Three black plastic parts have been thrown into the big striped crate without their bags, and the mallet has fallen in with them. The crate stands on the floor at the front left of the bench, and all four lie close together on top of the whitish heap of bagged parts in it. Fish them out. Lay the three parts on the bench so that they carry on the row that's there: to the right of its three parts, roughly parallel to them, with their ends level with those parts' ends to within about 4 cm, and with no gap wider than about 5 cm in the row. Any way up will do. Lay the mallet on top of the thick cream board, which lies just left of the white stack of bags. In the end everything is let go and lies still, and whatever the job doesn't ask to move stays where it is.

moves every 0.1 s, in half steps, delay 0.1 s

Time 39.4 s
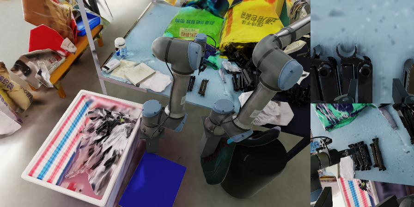C551 R693691500435566537552574458088 L578783547504600501596496471038

L495502505
L497502505499500504500
L495502505
L497502505497500505500
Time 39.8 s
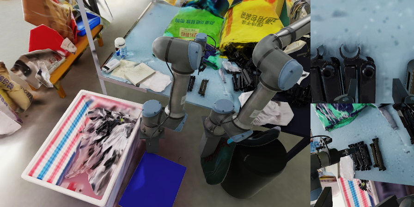C551 R693691500435566537552574458088 L577784548502600501596498471038

L495502503
L497502505
L497502503
L497502503
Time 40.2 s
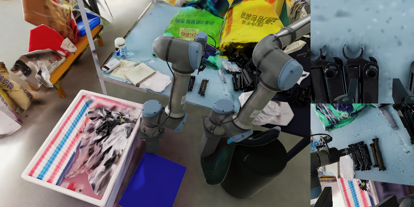C551 R693691500435566537552574458088 L576784549501600499596499471038

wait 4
L500514500
L502524501
L500532500
L500528500
L501526498
